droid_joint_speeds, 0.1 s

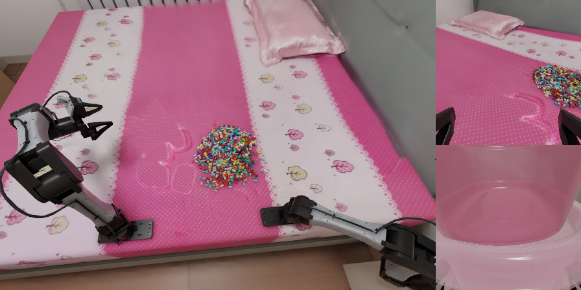R joints -123 162 85 78 0 1, -345 -836 46, -55 -84 2, -84 55 -2, 84. L joints 32 99 88 -80 76 91, 353 340 337, 52 -82 -24, -85 -53 0, 97. Camera -183 -38 919, 53 -3 -85, -9 -100 -2

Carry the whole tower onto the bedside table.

[0.00, -0.01, 0.02, 0.08, 0.00, 0.00, 0.17, 0.00, 0.00, 0.00, 0.00, 0.00, 0.00, 0.00]
